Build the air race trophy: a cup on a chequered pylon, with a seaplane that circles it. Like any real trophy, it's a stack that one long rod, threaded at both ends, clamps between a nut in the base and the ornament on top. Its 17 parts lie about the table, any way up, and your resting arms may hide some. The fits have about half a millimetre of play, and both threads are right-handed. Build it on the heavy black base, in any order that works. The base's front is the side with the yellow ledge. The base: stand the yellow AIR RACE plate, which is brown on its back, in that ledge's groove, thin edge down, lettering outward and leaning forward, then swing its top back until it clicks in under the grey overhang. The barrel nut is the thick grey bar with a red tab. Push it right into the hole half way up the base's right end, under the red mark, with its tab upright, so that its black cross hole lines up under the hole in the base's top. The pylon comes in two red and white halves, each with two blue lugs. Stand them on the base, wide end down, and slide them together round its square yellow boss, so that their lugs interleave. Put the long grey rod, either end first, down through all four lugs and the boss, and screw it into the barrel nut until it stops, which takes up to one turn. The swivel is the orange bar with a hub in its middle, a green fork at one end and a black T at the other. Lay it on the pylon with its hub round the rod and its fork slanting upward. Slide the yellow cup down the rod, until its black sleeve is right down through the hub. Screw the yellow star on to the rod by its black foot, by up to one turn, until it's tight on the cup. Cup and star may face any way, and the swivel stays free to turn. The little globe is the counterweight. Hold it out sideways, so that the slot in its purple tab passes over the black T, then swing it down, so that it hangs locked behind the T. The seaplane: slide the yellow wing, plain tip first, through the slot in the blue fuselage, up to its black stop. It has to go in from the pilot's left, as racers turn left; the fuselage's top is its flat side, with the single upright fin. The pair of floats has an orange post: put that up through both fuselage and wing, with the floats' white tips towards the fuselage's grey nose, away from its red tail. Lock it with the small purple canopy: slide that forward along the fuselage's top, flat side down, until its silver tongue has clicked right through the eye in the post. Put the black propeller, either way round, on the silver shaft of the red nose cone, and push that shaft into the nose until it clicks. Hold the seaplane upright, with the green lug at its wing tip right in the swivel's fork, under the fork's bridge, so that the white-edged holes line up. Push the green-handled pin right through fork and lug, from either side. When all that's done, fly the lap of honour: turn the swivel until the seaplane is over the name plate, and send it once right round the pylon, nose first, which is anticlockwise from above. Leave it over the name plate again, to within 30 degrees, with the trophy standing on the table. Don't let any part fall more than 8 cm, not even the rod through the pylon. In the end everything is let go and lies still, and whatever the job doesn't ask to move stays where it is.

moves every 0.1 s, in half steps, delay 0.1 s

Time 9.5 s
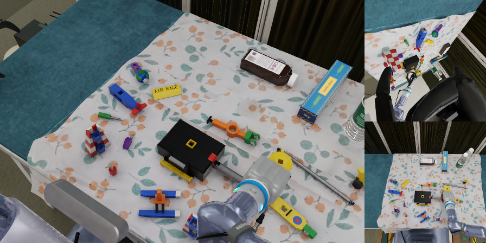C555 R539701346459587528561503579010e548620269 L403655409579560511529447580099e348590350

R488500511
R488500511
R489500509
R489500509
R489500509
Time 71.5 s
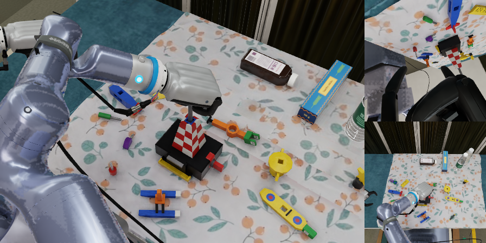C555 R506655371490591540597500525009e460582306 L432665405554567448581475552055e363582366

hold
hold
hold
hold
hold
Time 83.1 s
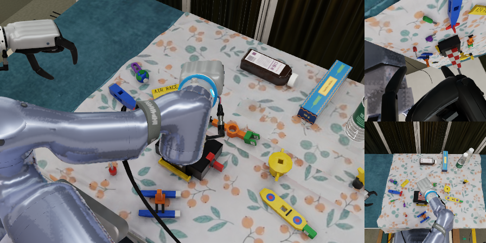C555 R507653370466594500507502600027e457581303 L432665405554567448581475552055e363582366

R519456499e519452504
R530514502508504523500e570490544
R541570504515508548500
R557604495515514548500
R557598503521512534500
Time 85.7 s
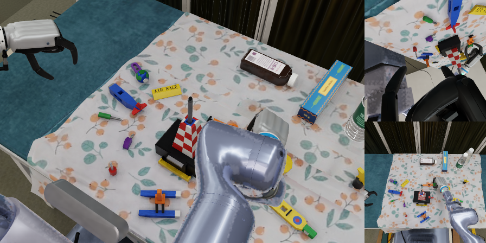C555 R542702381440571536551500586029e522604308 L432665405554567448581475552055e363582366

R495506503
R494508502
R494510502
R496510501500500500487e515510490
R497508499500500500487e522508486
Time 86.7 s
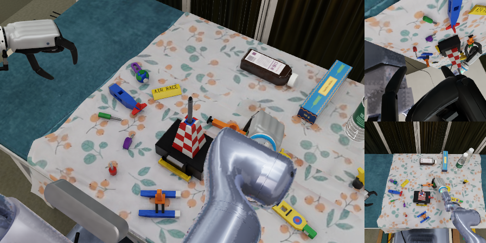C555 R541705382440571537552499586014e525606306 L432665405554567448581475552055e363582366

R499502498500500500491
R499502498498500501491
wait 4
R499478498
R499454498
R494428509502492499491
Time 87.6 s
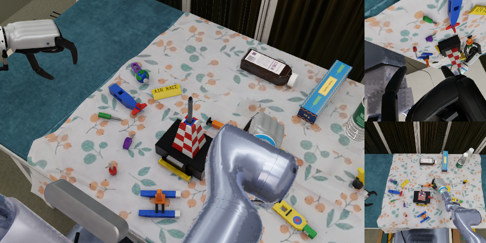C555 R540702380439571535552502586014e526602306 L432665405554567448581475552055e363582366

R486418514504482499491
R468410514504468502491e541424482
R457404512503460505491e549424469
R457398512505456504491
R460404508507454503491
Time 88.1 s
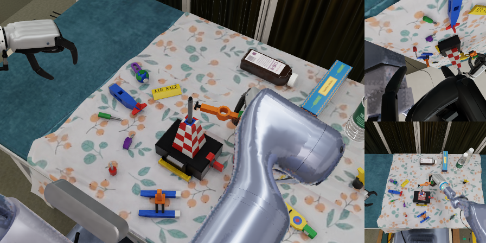C555 R531680383428567519526501596014e533585303 L432665405554567448581475552055e363582366

R460406508507454503491
R461406507507454500491
R460406505509454496491
R455406504512452497491
R456414477504452492491
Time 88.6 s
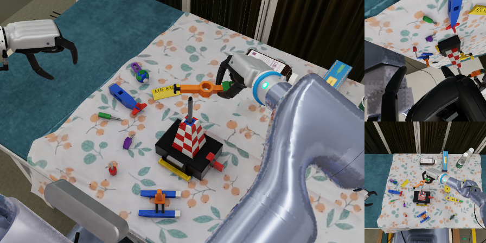C555 R519657384423563494489495599014e537574298 L432665405554567448581475552055e363582366

R461422449497454485491
R469450443496462483491e492448484
R474476450498468487491e498468487
R484494470498482494491
R493496490499494498491
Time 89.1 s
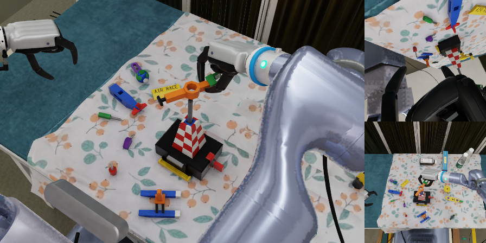C555 R512647373435570471460500592014e535565297 L432665405554567448581475552055e363582366

hold
hold
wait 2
R499502498502500499491
R501506497503502501491
R500524500
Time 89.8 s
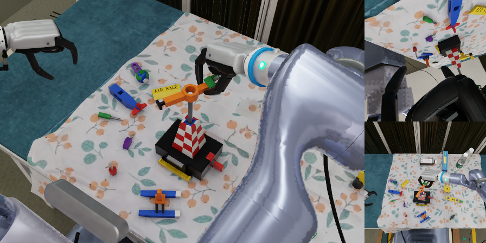C555 R512647373435571471460500592014e535565297 L432665405554567448581475552055e363582366

R501540502
R500552500
R500550500
R500548500
R498544501
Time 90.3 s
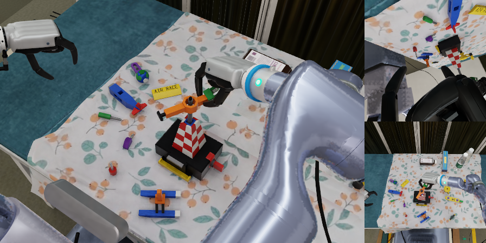C555 R512659372435571472460500592014e537572298 L432665405554567448581475552055e363582366

R499530503
R501524502
R502522503
R499522503
R498518501e510516493
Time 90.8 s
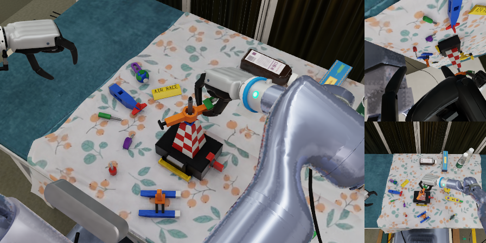C555 R512665373435571472460500592014e538578299 L432665405554567448581475552055e363582366

R499514503e510514493
R503510501
R501508502
R500508500
R500510500
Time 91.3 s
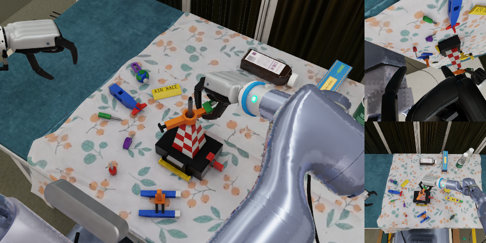C555 R512668373435571472460500592013e539581298 L432665405554567448581475552055e363582366

R500512500
R501508502
hold
hold
hold
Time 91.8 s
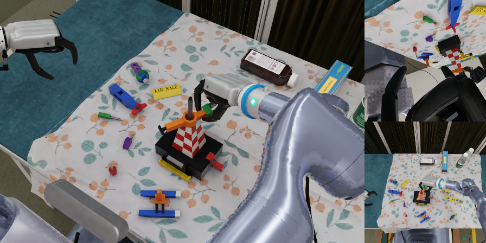C555 R512669373435571472460500592013e539582298 L432665405554567448581475552055e363582366

hold
R498500501500500500528
R498500501500500500528
R500498500500500500516
R500498500500500500505
hold
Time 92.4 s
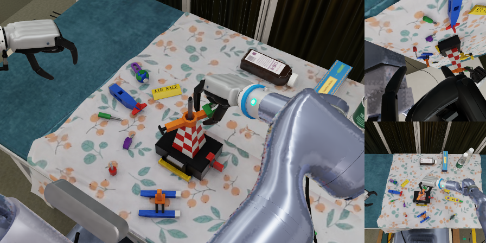C555 R512669373435571472461500592029e539582299 L432665405554567448581475552055e363582366

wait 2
R509490506
R518478509
R527474511
R527476508
R541452489496522505500
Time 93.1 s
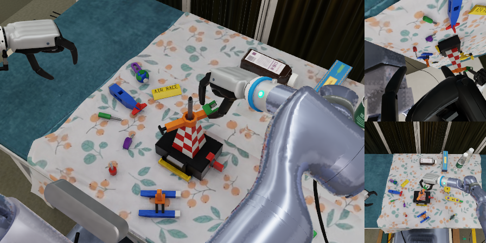C555 R516665375434570473461499592029e540579296 L432665405554567448581475552055e363582366

R554426469492546513500
R568448464493560519500
R569488463497562521500e556476407
R565528454496564527540e565520403
R565534457500564529540
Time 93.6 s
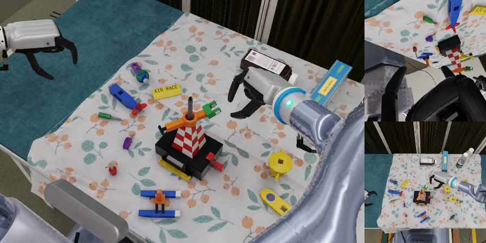C555 R531657366419559505506500600047e548571282 L432665405554567448581475552055e363582366

R563536458504564531523
R564536459508564533507
R563536461513562534500
R563540458516560530500
R564544455519558528500
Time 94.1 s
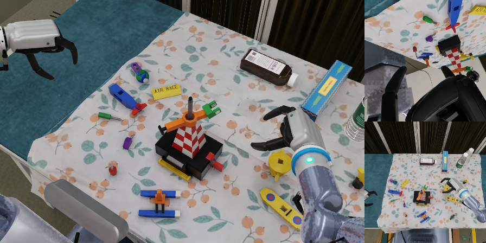C555 R547666357422534552556500583066e556585267 L432665405554567448581475552056e363582366

R562544456522556526500
R557566459524550522500
R553586464525544519500
R540604466521536517500
R533606471520532516500
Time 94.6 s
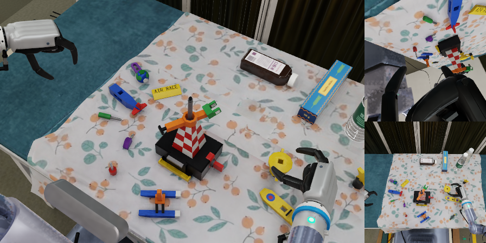C555 R561684348447506585585500553066e554610259 L432665405554567448581475552056e363582366

R518566483512518507500e454586482
R500524493e481532486
hold
hold
hold
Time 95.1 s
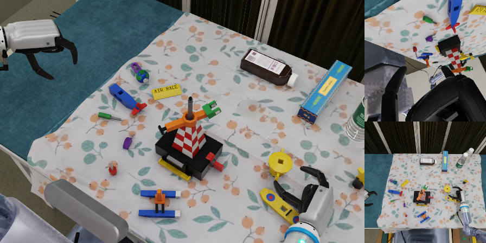C555 R563692346454500589589500546066e547624256 L432665405554567448581475552056e363582366

hold
R495502511
R490502521
R488502522
R489502519
R492502517
R492502517
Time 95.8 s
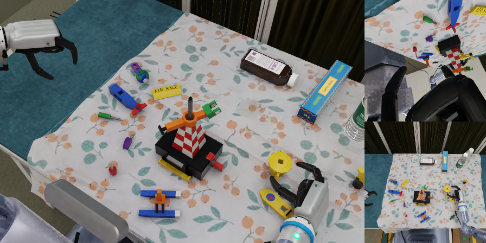C555 R561692350454500589589500546066e546626259 L432665405554567448581475552056e363582366

R493502514
R493502512
R493500512
R494500513
R497500509
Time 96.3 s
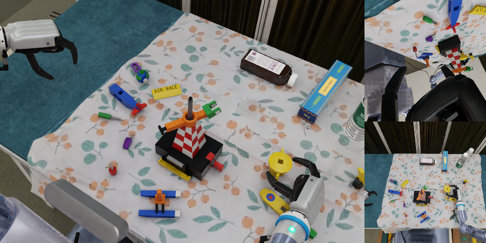C555 R560692353454500589589500546066e546626260 L432665405554567448581475552056e363582366

R498502504
R500502500499500498460
R498500501500500500460
R498500501500500500460
R498500501500500500460
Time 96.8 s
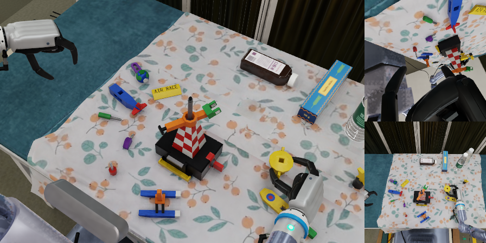C555 R559692353454501589589500546049e546626261 L432665405554567448581475552056e363582366

R498500501500500500460
R498500501500500500460
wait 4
R500474500
R500448500
R484424508502494499490
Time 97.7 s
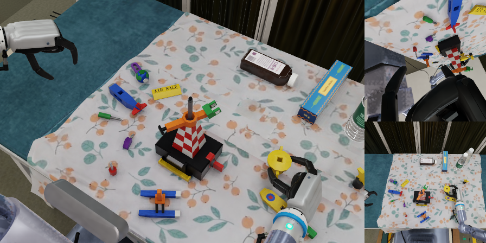C555 R558688353453501588588500547049e548623261 L432665405554567448581475552056e363582366

R466420513502490499490
R441418523501484502490
R432416524501482502490
R424412527501480502490
R424414527501480502490
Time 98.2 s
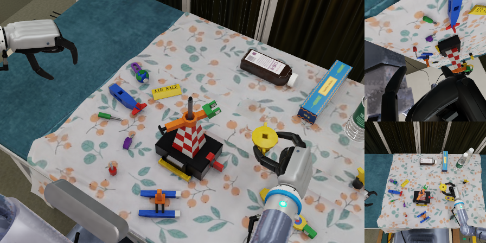C555 R543668358441501581581501559049e554609261 L432665405554567448581475552056e363582366

R425414528501480502490e513448513
R424414527500480500490e509448518
R423414525501480502490
R421414526501480502490
R422416528500480500490
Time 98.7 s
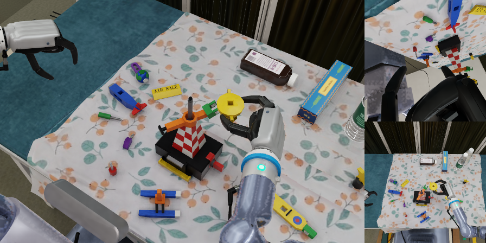C555 R523647364428501570570501572049e556596267 L432665405554567448581475552056e363582366

R420414527500480500490
R443444519501484502490
R466474511501490502490
R484496506
R486492507502496499490
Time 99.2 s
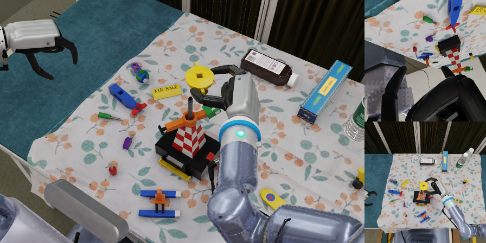C555 R511636368421501561561502579049e555586273 L432665405554567448581475552056e363582366

R486492504
R486494504500496500490
R486494504
R489494505
R495496503
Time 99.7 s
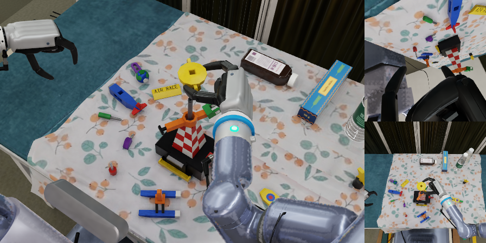C555 R508635369419501559559501581049e555585275 L432665405554567448581475552056e363582366

hold
hold
hold
R499502498500498500490
R499506496498498501490
R501510494496500501490
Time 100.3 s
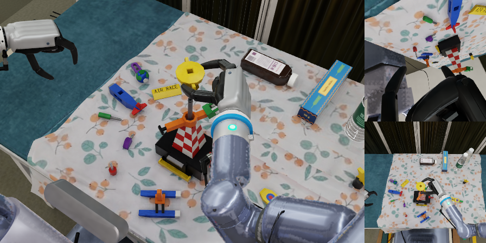C555 R507635369419500558558502581049e555585275 L432665405554567448581475552056e363582366

R506512494
R502514496
R502516499
R504518499
R504518499
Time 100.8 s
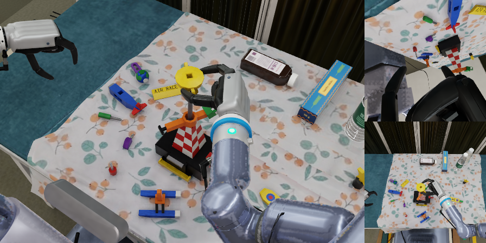C555 R507638369419501558558503581049e555587275 L432665405554567448581475552056e363582366

R503518498
R502518499e499504506
R502516499e497504507
R500516500
R502514499
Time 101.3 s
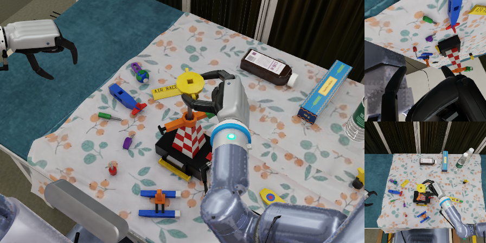C555 R507641369419501559559503581049e554589276 L432665405554567448581475552056e363582366

R503516498
R502516499
R502514499
R502516499
R504518499
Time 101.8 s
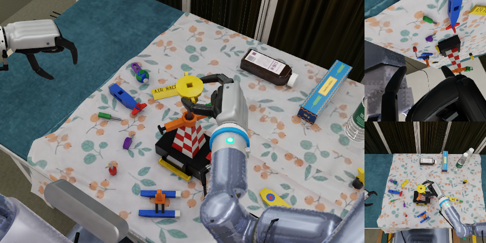C555 R507644369419501559559503581049e554592276 L432665405554567448581475552056e363582366

R502516499
R502514499
R502516499
R503516498
R502516499
